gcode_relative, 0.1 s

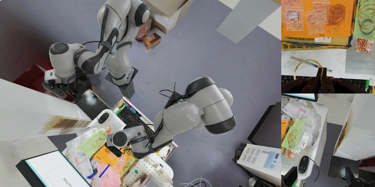R 349 -358 396, 48 -2 -88, 3 -100 4, 88. L 410 23 165, 11 -3 -99, -12 -99 2, 5. Camera 270 86 1169, -21 -13 -97, -53 85 0

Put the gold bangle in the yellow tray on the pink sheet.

T2 G91 G1 X12.8 Y-6.4 Z-3.2 A0.3 B-1.4 C-1.6 S0.1
